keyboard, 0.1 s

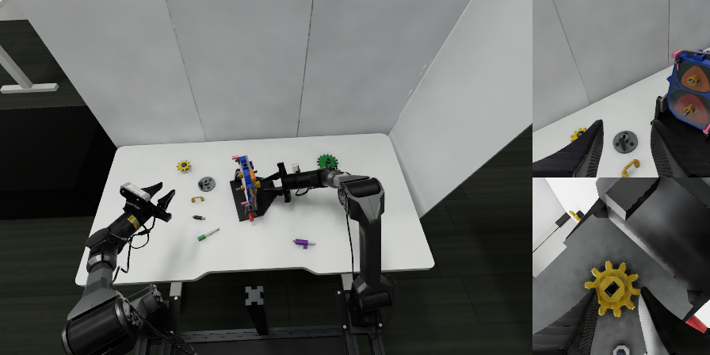R -21 887 563, -93 36 11, 19 70 -69, 33. L -315 718 441, 42 27 86, 86 17 -47, 38. Camera 970, -2 83 56, 100 2 0

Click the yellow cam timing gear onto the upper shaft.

R> d5 r1 s11 i4 q2 l5 x1 L> a16 r6 w16 i1 q3 j1 z15
